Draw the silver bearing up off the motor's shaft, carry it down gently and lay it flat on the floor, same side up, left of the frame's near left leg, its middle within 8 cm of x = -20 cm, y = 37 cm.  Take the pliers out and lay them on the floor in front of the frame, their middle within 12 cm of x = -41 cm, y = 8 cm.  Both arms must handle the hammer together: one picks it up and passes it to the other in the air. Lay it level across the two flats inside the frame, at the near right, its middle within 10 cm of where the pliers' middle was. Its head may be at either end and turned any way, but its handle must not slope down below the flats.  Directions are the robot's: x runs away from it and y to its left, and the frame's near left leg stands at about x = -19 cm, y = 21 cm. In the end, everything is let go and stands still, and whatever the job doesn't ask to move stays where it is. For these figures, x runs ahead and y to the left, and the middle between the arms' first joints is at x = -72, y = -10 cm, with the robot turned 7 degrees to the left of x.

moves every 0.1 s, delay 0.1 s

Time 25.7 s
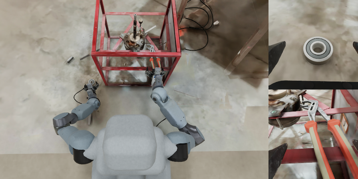C572 R543779391502546589600501498102e598770256 L401864391474549583595499530101e391757277

hold
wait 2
R505503512
R508505522
R510505524e514486521
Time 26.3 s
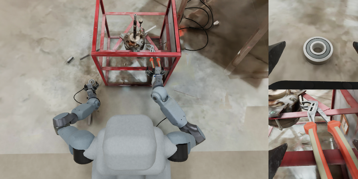C572 R544779394502546589600500498102e600769258 L401864391474549583595499530101e391757277

R506502514e518483517
R505505509
R501510507
R502512507e509491507
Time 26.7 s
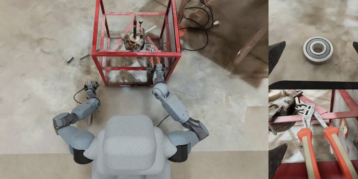C572 R546781400502546589600501498102e604764264 L401864391474549583595499530101e391757277

R502508506e512488509
R503506506
R501506505
R501506504
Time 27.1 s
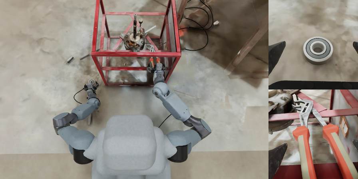C572 R547785402502546589600500498102e607761267 L401864391474549583595499530101e391757277

R501505505500499500500e506493505
R500505504e508491506
R501502502
hold
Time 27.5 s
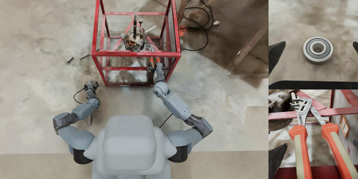C572 R548787404501546589600500498102e608760268 L401864391474549583595499530101e391757277

hold
hold
R499500500500499500460
R499500500500500500460
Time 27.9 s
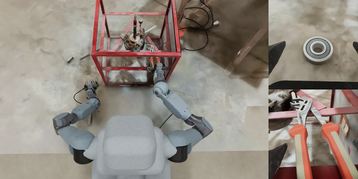C572 R548787404501546589600500498097e608759268 L401864391474549583595499530101e391757277

R499500500500500500460
R500501500500500500460
R499501500500500500460
R499500500500500500460
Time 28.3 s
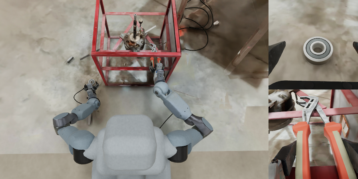C572 R548787404502546589600500498070e608759268 L401864391474549583595499530101e391757277

R499501500500500500460
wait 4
R494493488
R489486476501500500490
R488486480
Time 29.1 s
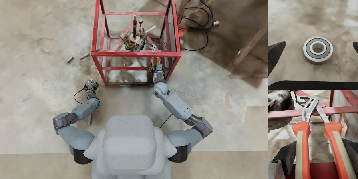C572 R547786401502546589600500497070e608759268 L401864391474549583595499530101e391757277

R488486480502498501490
R488486474503498500490e510494489
R484485469504497500490e511493488
R481488468503493501490
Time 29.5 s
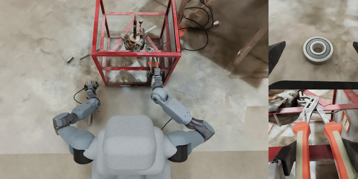C572 R542783391500545589600500500070e611758263 L401864391474549583595499530101e391757277

R481491467503490501490
R482493468503489500490
R481494468502489500490
R481494467503488500490
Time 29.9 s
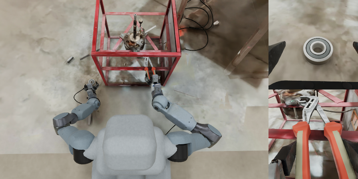C572 R535782378489542590599500513070e618752256 L401864391474549583595499530101e391757277

R481494468503488501490
R481496467502488501490
R481495467502488500490e514480483
R481495467503488500490e512481484
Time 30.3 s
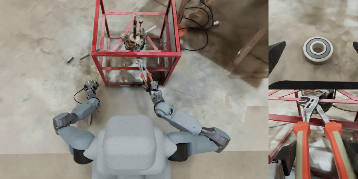C572 R527781365473540588596499529070e625743251 L401864391474549583595499530101e391757277

R480498469502488501490
R479502470502488501490
R479505471502489500490
R478512475501490500490
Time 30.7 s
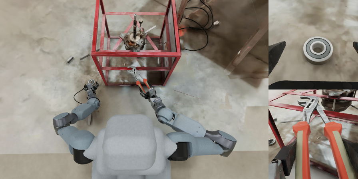C572 R520783353459538583589498545070e629737246 L401864391474549583595499530101e391757277

R477517479500491501490
R479520483500492500490
R481524488500494500490
R481526492500495500490e487522494
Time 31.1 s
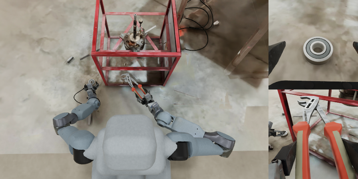C572 R511791345449538577583498555069e628739245 L401864391474549583595499530101e391757277

R482527494500495500490e486523495
R483528496499496500490
R483529497499496500490
R482527497500496500490
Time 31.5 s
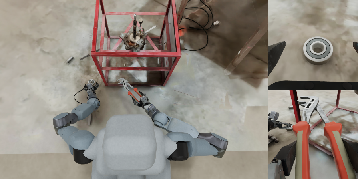C572 R504803342444540573579499561069e622747244 L401864391474549583595499530101e391757277

R483527498500496500490
R482527498500496500490
R482526499500496500490
R482527498500496500490
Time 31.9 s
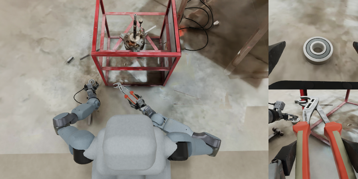C572 R497816340440541569575499566069e616755245 L401864391474549583595499530101e391757277

R482527498500496500490e482519499
R483527498500496500490e481518499
R484527499500497500490
R484529498500496499490
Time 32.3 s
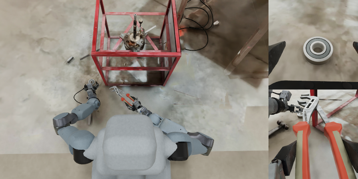C572 R489828338437542565571499570069e610762246 L401864391474549583595499530101e391757277

R481527497500496500490
R482527499500496500490
R482528499500496500490
R483527499500496500490
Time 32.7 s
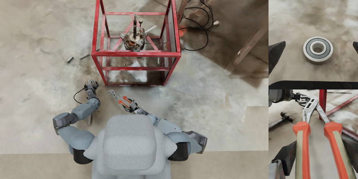C572 R482843336433544560566499575069e601768249 L401864391474549583595499530101e391757277

R482527498500496500490
R482528498500496500490e477514504
R482528499499496500490e476514503
R485529500499497500490
